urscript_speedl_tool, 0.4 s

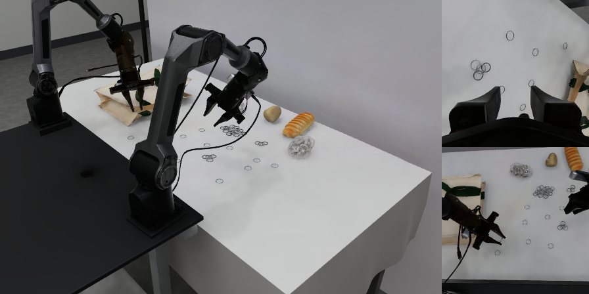R -25 575 1112, -51 81 29, -69 -59 42, 36. L -276 603 1241, 24 78 -57, -96 12 -24, 21. Camera 727, 0 52 85, 100 0 0

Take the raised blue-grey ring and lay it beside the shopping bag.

speedl(in_tool([-0.089, -0.260, -0.031, 1.07, 0.05, -0.35]), a=5) # right
rq_move(160) # right
speedl(in_tool([-0.081, 0.014, 0.044, -0.57, -0.81, 0.97]), a=5) # left
rq_move(228) # left
